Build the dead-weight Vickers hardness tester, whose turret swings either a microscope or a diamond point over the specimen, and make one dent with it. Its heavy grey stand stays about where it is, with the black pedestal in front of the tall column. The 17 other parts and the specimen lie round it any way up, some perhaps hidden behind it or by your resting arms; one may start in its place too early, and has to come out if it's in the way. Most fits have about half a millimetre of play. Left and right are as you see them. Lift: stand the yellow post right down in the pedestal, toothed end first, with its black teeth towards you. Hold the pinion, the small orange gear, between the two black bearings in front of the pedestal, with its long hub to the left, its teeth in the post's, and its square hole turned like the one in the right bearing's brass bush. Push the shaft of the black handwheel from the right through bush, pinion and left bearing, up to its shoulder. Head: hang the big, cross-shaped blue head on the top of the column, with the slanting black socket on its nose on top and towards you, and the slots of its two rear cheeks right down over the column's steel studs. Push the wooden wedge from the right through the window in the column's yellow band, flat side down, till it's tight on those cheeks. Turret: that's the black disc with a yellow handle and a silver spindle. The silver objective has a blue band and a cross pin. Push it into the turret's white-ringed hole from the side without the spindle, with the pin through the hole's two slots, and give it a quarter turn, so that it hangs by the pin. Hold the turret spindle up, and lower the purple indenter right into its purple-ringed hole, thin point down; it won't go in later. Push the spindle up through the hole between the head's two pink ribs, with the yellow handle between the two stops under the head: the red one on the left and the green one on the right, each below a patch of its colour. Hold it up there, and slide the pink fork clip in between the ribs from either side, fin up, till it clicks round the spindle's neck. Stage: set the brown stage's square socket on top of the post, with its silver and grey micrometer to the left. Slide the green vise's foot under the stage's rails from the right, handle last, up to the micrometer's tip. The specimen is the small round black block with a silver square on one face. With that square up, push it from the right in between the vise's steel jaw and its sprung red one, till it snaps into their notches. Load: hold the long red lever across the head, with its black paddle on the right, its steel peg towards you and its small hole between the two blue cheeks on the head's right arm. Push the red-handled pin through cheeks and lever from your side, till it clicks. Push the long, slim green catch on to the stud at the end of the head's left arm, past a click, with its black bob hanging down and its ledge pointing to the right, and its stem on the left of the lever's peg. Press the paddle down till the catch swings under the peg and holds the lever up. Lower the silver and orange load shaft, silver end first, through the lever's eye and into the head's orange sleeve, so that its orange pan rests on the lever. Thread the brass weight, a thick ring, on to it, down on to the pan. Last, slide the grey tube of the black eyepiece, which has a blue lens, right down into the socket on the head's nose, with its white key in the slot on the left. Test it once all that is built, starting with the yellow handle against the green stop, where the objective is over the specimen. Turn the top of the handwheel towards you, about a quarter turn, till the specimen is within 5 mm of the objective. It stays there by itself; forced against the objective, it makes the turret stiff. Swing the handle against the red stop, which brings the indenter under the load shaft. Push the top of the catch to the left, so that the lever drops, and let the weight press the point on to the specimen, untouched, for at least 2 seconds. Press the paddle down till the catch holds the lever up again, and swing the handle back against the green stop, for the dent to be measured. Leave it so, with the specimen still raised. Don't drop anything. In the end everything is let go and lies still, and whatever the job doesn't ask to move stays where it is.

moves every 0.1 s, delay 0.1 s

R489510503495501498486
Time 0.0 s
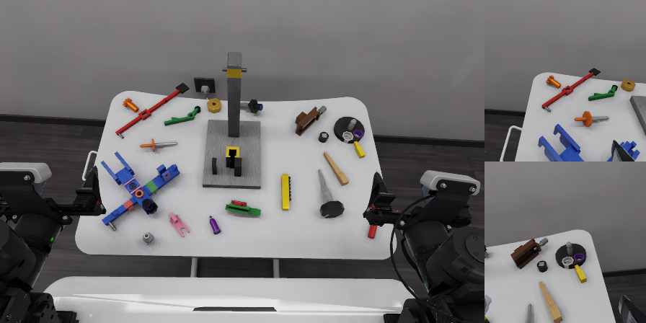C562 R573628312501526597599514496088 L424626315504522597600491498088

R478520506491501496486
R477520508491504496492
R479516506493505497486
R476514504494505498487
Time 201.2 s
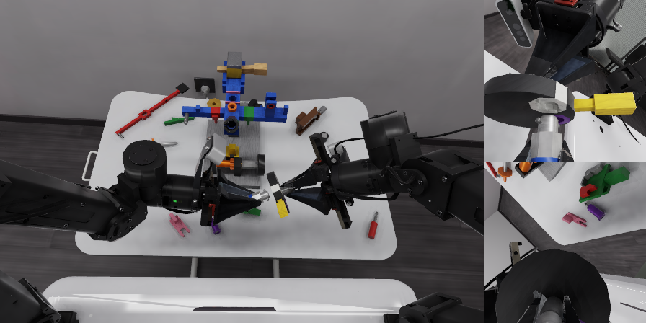C562 R520630305422562511540562433014 L508627301599513497506438422020

hold
hold
hold
hold
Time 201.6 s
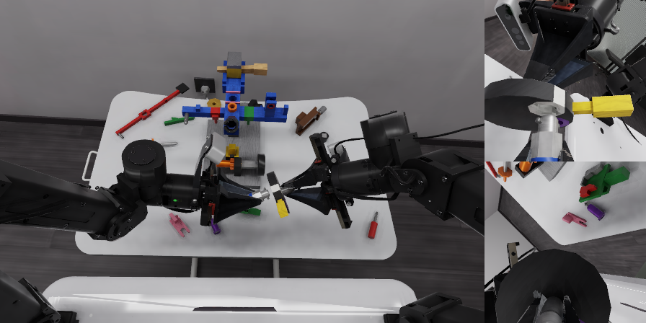C562 R520630305422562511540562433014 L508626301599512497505439421020

L502500501501501500490
L503501502
L504501501
L503501500
L504499500
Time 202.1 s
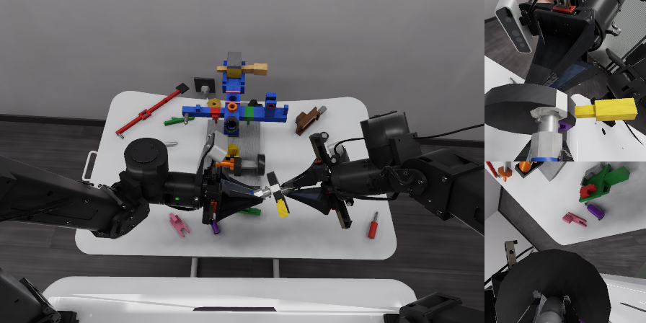C562 R520630305422562511540562433014 L509626302599512497505440420020

L505500501
L506500501
L506500502
L507498503500500500490
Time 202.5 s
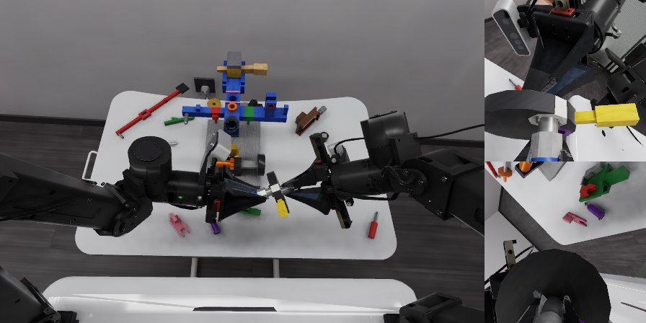C562 R519630305422561511540562433014 L511626302599512496504440420020

L507496503
L505498502
L502499501
hold
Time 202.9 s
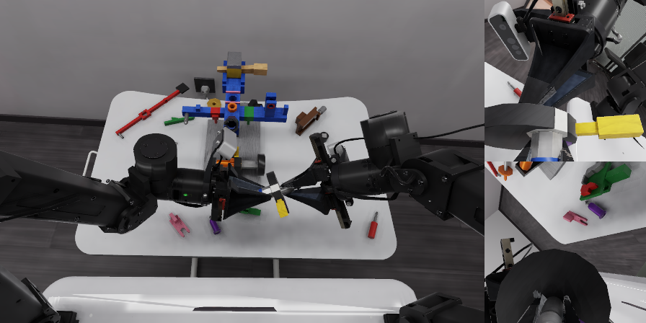C562 R519630305422561510540562433014 L513625302599512496504441420020

hold
R502501498493502498490 L501500501506497502490
R503501496486504496490 L502500500513495505490
R502501494482506495490 L501500501518493506490
R502501494480507494490 L500501501519493506490
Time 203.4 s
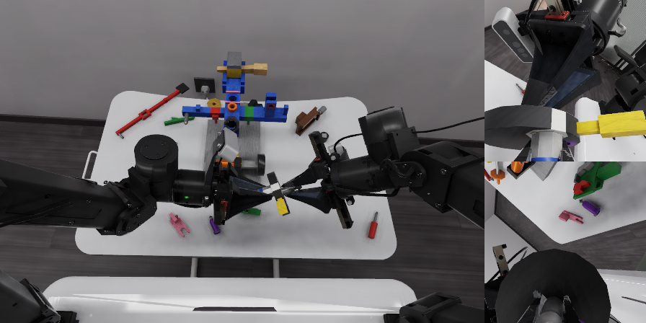C562 R520630305424565506539552425014 L513625303599517503511451413020

R502501494480507494490 L500501501519493505490
R502500493480506495490 L500500501519494505490
R502500493480506495490 L500500501520494505490
R501499493480507495490 L500500501520494505490
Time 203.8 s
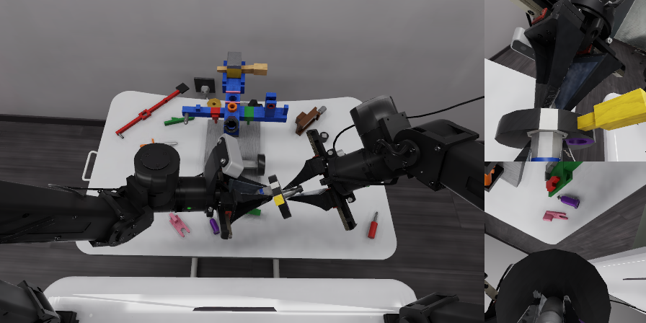C562 R520630303429570496537533413014 L513625303597521513519471406020

R501498493480507494490 L500500501520493505490
R501498493480507494490 L500499501519493505490
R501497493479507495490 L500499501519493505490
R501497493479507495490 L500499501520494505490
